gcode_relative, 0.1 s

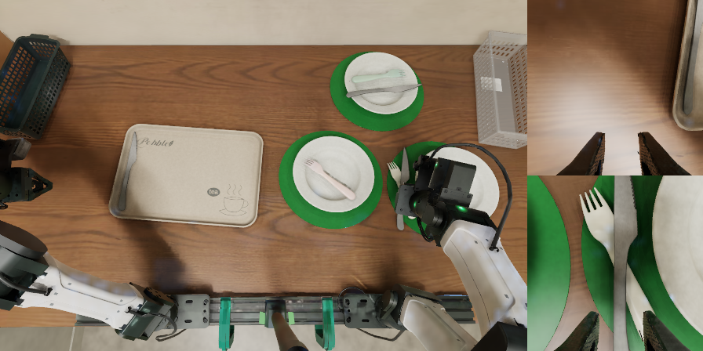R 258 -324 71, 43 -15 -89, -20 -98 7, 28. L 267 526 122, 27 -24 -93, 0 -97 25, 23. Camera 63 34 785, 33 -1 -95, 0 -100 1

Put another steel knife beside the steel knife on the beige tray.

T1 G91 G1 X1.7 Y-0.5 Z-3.0 A-0.4 B0.0 C0.0 S29.0
T2 G91 G1 X0.0 Y0.0 Z0.0 A0.0 B0.0 C0.0 S22.4
